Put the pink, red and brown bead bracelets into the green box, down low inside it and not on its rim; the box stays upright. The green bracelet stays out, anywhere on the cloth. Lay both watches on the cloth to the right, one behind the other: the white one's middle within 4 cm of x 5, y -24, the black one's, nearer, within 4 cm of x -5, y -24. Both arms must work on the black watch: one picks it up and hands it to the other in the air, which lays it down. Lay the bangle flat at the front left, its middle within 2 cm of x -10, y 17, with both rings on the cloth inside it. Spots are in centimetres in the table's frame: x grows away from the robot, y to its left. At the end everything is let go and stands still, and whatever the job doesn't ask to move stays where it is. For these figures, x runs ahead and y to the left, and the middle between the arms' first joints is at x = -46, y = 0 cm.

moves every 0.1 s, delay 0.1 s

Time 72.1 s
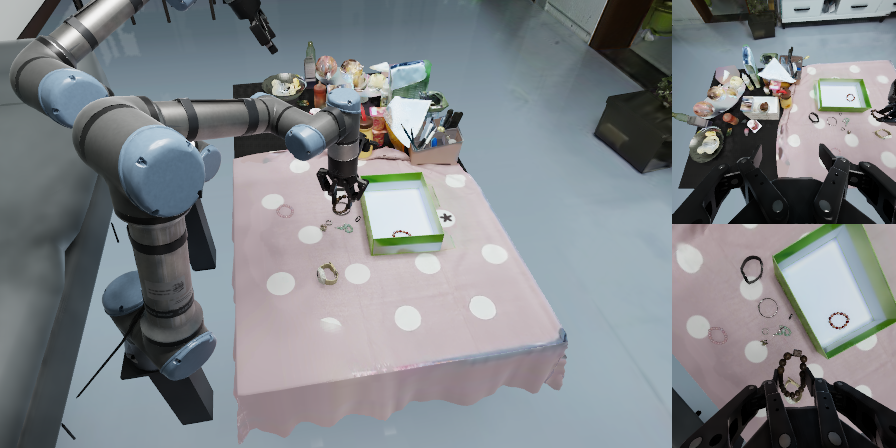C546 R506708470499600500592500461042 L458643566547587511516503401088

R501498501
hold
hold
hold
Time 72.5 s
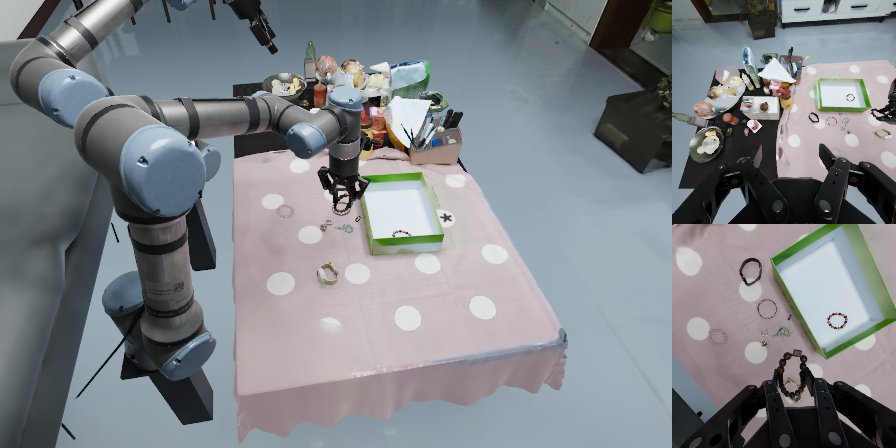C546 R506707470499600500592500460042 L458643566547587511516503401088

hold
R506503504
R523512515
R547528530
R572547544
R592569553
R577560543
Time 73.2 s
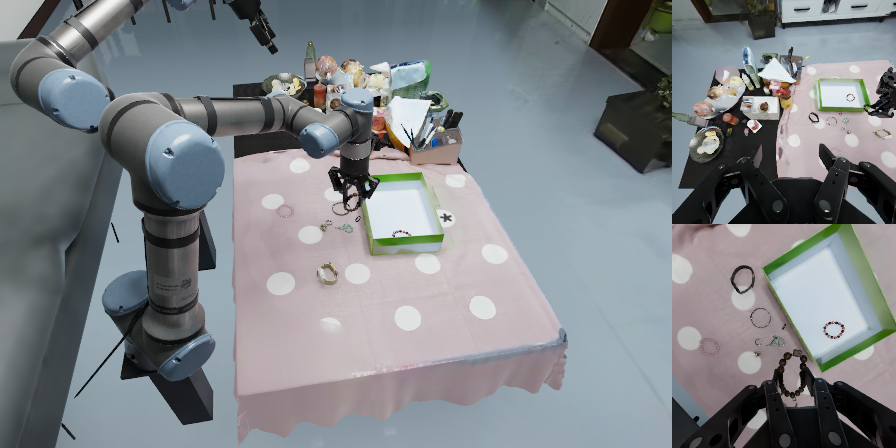C546 R516713477499600500592500460042 L458643566547587511516503401088

R583574541
R581582536
R578585531
R565575524
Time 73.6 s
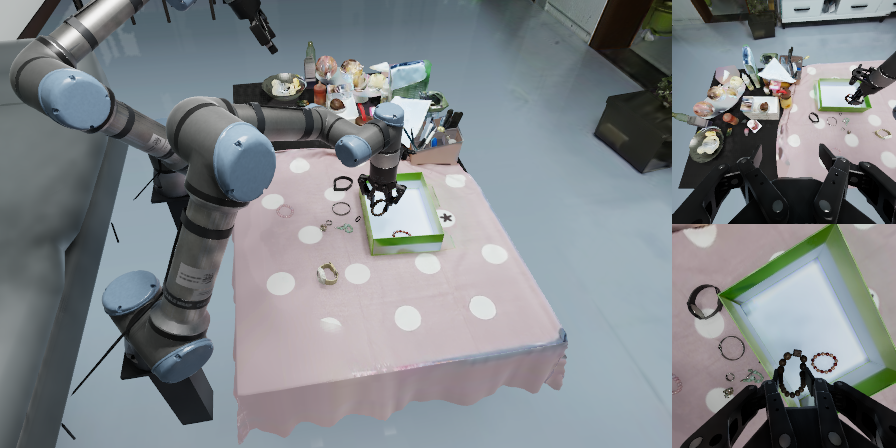C546 R536730487499600500592500460042 L458643566547587511516503401088

R544554515
R527534508
R514519504
R507510502
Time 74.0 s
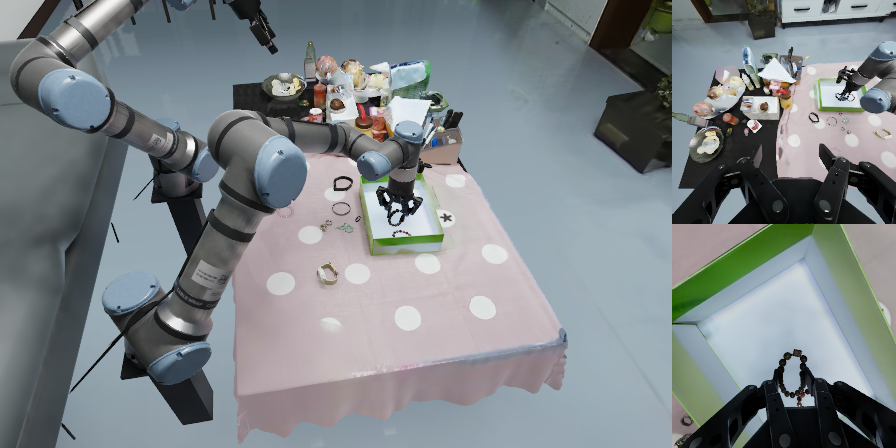C546 R548744492499600500592500460042 L458643566547587511516503401088

R503505501
R501502500
R501501500
hold
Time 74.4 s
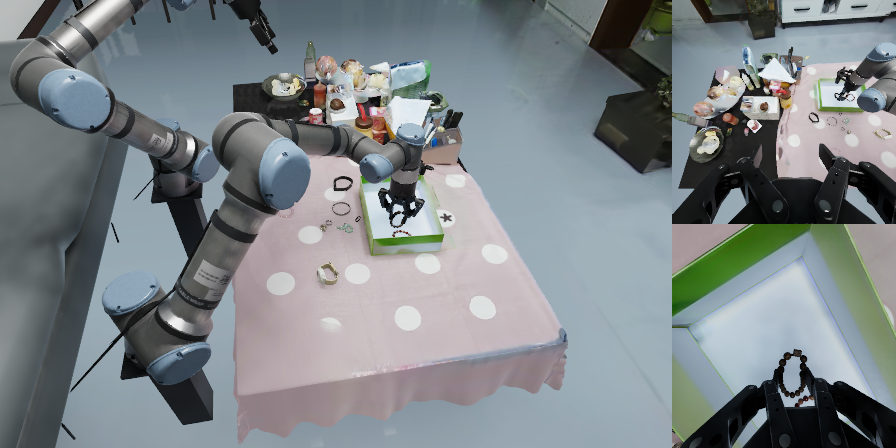C546 R550746492499600500592500460042 L458643566547587511516503401088

hold
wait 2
R499499500500500500514
R499499500500500500512
R499499500500500500512
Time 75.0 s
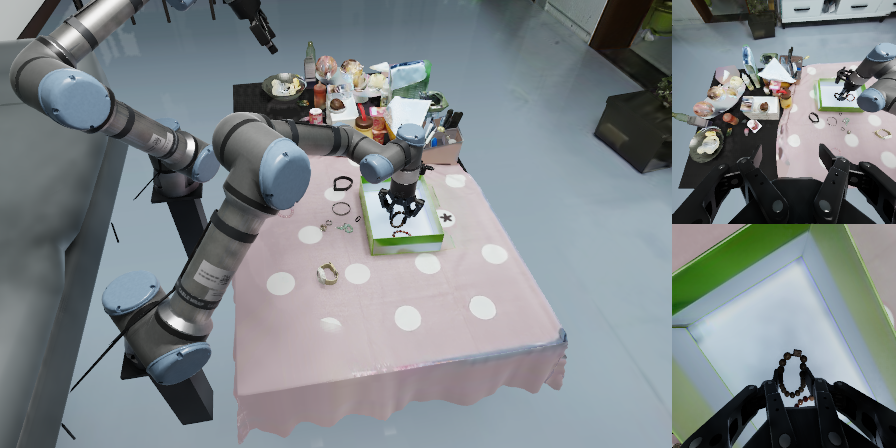C546 R550746492499600500592500460042 L458643566547587511516503401088

R499498500500500500512
R499492500
R500486500
R495474495500497500520
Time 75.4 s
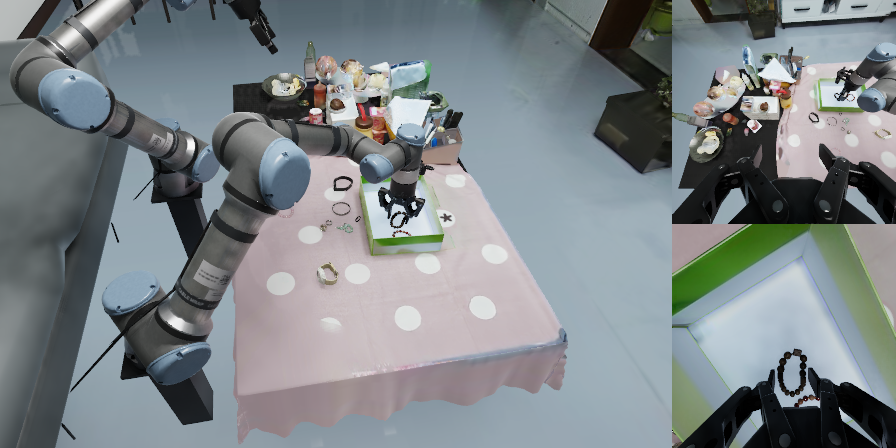C546 R550745492499600500592501460054 L458643566547587511516503401088

R491464491500493499520
R482457482500486499520
R473456473500481500520
R466455467500476500506
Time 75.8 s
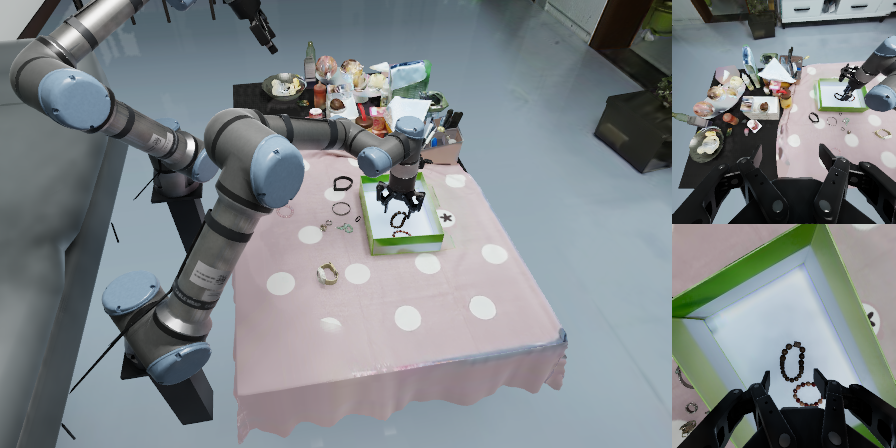C546 R548738490500600500594500465071 L458643566547587511516503401088

R462456463500474500500
R461456461500472500500
R460457460500472500500
R465463465500475500500
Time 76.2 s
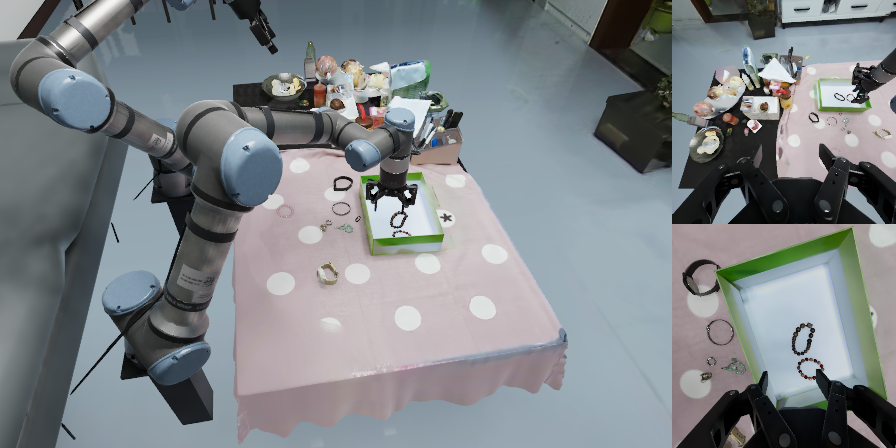C546 R539727482500600500599500486074 L458643566547587511516503401088

R470469470500479500500
R480479479500486500500
R487487487500491500500
R493493493500495500500
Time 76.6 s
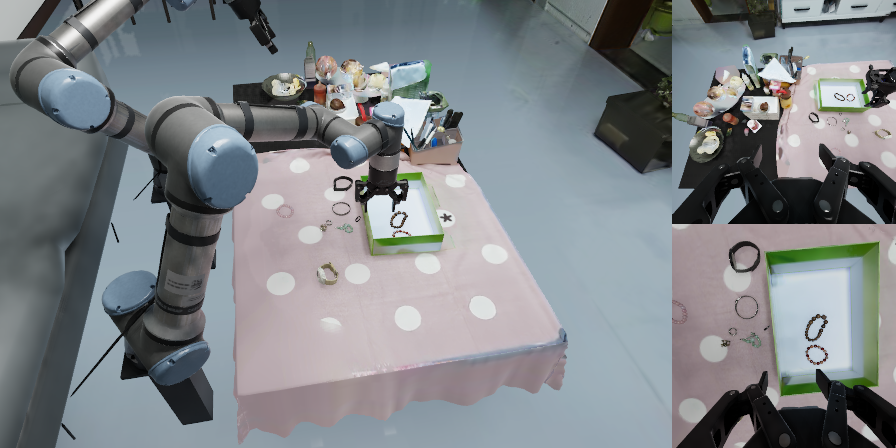C546 R532719474500600500600500504074 L458643566547587511516503401088

R497497496
R499499498
hold
hold
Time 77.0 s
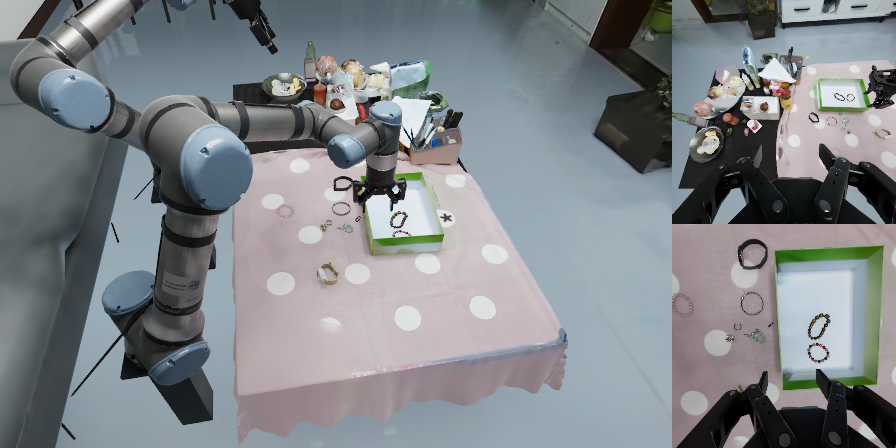C546 R530718473500600500600500507074 L458643566547587511516503401088

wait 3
R497502497
R487506487500496500500
R473513473500492500500
R456520456500487500500
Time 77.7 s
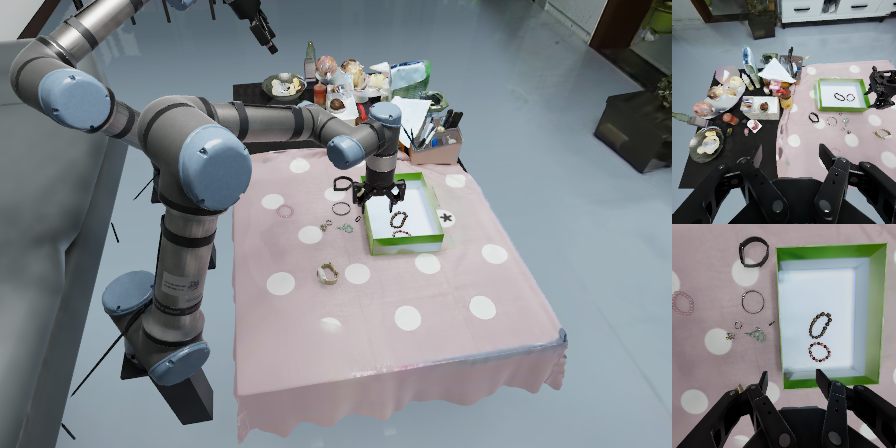C546 R529719472500600500600500508074 L458643566547587511516503401088

R441528441500483500500
R429534429500481500500
R422537422500479500500
R421538422500480500500
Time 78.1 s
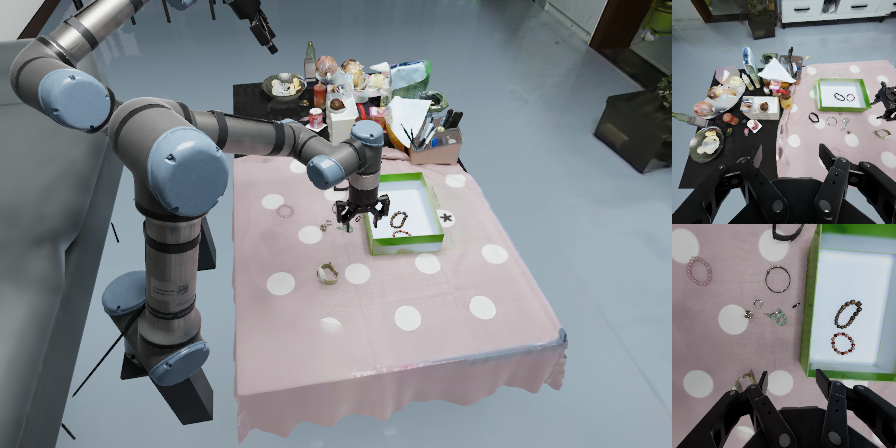C546 R517724459500600500598500521074 L458643566547587511516503401088

R428534429500482500500
R443527444500486500500
R461519463500491500500
R477511478500495500500
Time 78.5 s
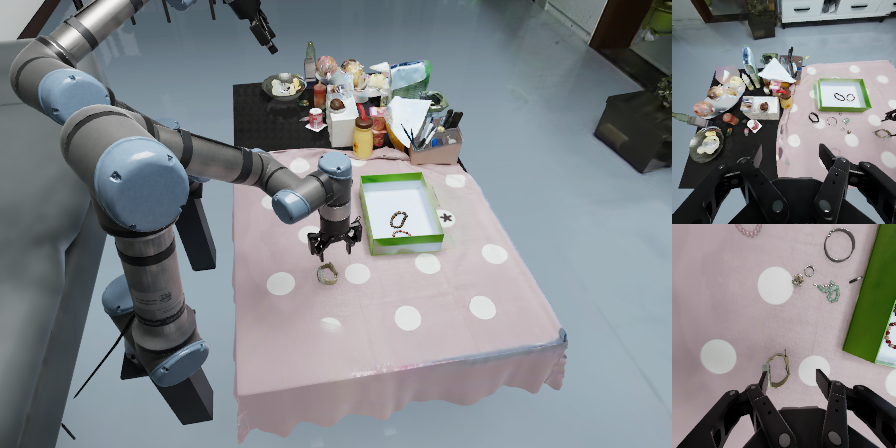C546 R500733442500600500594500535074 L458643566547587511516503401088

R488506489
R495503495
R498501498
hold
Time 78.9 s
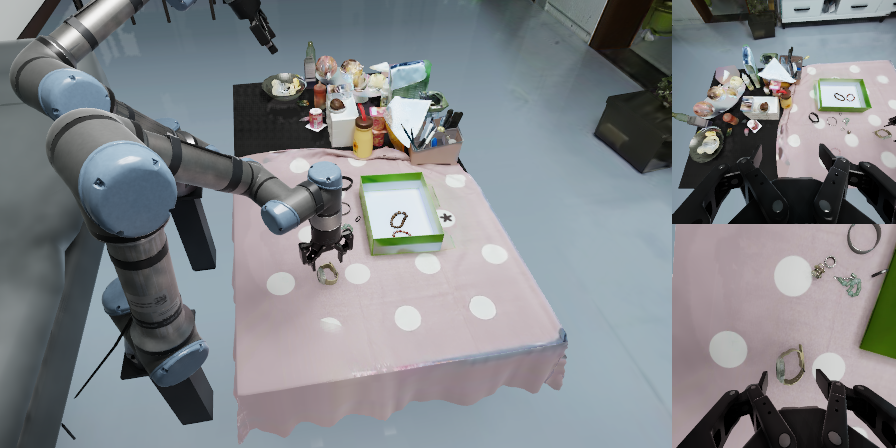C546 R495735438500600499592501538074 L458643566547587511516503401088

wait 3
R501505500
R501509500
R502514500
R502518499500501500500
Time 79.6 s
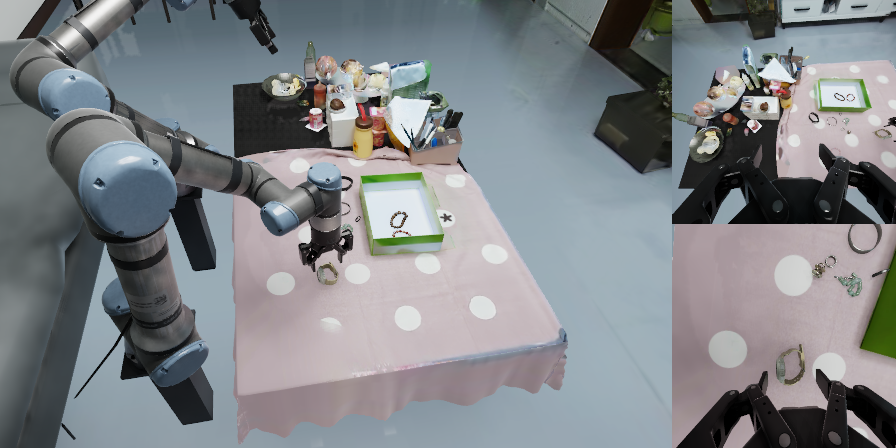C546 R495735438500600500592500538074 L458643566547587511516503401088

R502519499
R501520499
R501520500
R500520500
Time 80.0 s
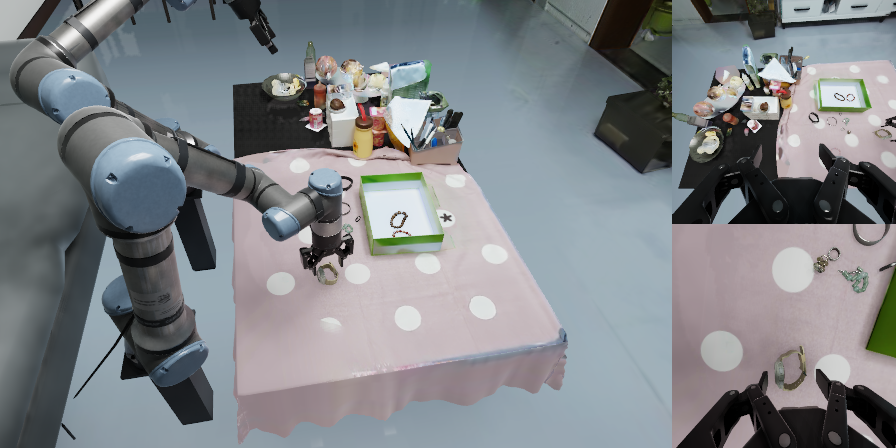C546 R496739438500600500593500538074 L458643566547587511516503401088

R500517500
R500515500
R500512500
R500509500
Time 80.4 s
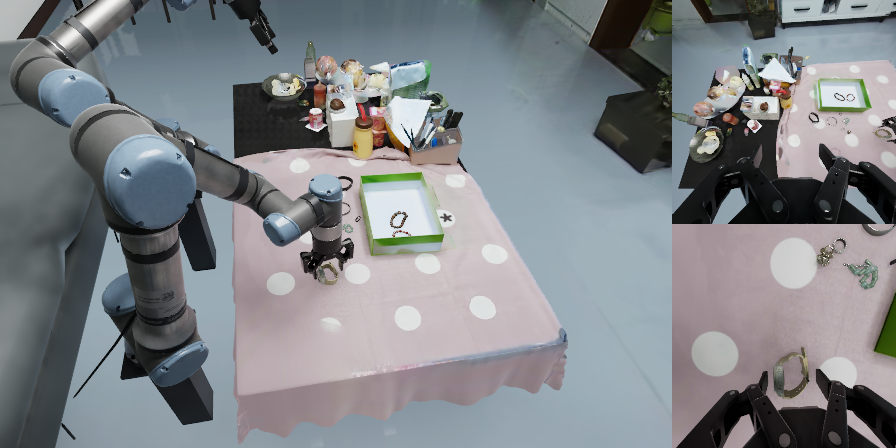C546 R496744438500600500593500538074 L458643566547587511516503401088

R499506500500501500463
R499504499500501500463
R499503499500501500463
hold
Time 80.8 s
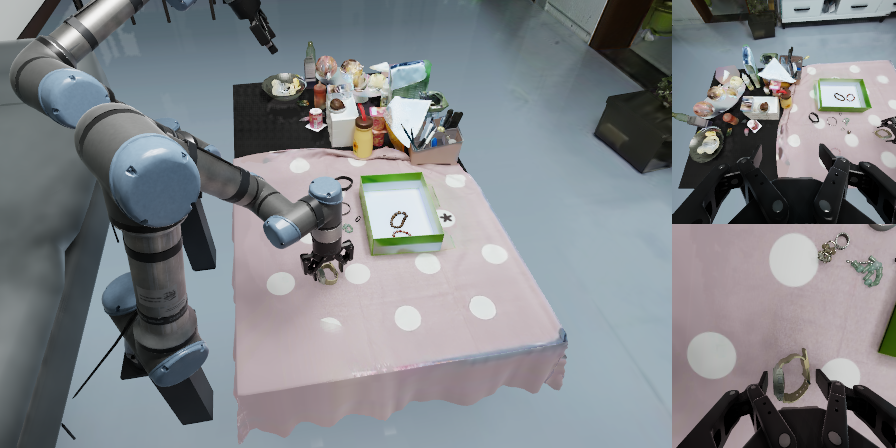C546 R496745438500600500593500537067 L458643566547587511516503401088

R500501500500500500478
R500501500500500501486
R500501500500500501486
R500501500500500501486
hold
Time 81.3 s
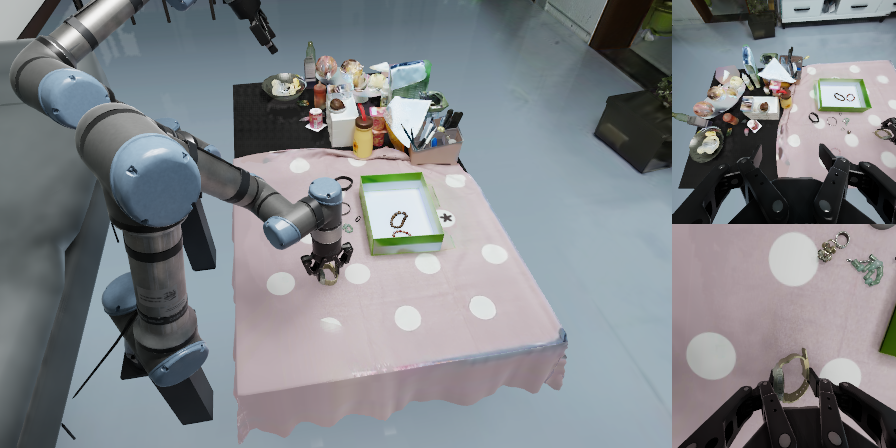C546 R496745438500600500593500537052 L458643566547587511516503401088

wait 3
R500492500
R500484500
R510469493
R521455488
R528454484
